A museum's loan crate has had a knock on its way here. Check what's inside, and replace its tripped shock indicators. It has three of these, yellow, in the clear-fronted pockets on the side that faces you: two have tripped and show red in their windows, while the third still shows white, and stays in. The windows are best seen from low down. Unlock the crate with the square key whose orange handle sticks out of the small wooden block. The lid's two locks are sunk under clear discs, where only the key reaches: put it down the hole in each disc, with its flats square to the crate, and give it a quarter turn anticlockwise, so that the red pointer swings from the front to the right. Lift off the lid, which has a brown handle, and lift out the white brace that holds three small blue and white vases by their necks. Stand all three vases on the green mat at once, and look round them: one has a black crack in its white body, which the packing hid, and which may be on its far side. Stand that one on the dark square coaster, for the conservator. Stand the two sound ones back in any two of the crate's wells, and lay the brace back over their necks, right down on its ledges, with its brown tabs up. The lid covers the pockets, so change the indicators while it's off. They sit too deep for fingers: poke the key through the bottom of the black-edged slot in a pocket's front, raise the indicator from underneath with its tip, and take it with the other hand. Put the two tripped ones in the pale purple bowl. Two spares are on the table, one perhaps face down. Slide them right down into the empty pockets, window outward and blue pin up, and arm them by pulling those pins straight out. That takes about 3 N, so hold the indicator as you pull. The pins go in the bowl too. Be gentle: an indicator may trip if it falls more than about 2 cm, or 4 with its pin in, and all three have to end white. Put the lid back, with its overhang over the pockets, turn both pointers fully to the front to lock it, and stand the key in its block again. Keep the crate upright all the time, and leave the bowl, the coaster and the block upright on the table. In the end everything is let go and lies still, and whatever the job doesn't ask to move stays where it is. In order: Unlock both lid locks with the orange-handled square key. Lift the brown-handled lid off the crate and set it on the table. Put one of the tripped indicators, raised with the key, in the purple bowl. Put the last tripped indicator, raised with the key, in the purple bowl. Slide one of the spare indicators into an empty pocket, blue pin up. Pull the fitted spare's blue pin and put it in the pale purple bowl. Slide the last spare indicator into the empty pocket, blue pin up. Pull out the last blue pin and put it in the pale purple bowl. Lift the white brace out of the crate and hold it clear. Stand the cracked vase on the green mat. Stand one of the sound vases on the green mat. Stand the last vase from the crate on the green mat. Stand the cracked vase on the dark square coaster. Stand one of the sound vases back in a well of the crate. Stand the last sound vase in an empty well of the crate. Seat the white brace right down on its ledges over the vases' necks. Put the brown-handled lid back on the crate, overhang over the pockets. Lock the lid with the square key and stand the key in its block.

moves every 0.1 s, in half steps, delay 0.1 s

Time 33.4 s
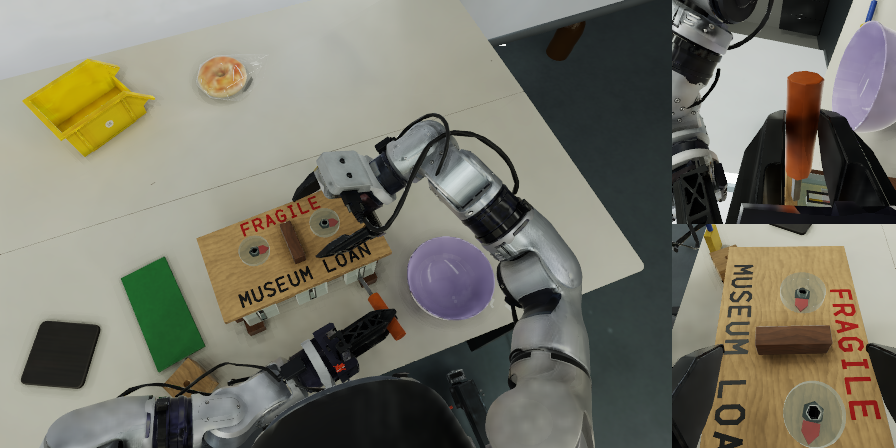C565 R486633309425556466459500591082e555615290 L517643287585504552503599488016e437623246

R492506499502498494500 L500596500501520545490
R495500502e503484503 L496558505499512525490
R495498502e503482503 L496532505500506513490
R494496498 L497514501498502506490
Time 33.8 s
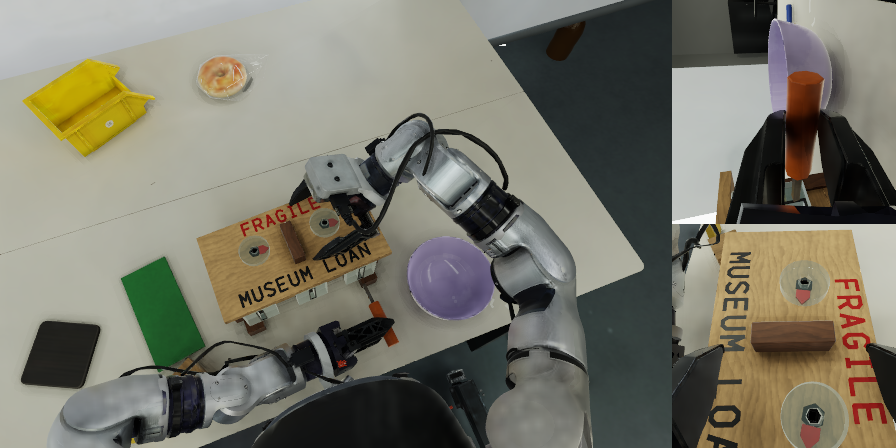C565 R485636310428561466458502591082e553613291 L518657288587525543477597490016e439621250

R494496498 L501506498
R497494501 L501504496
R497494501 L501504496
R497496501 L501504496
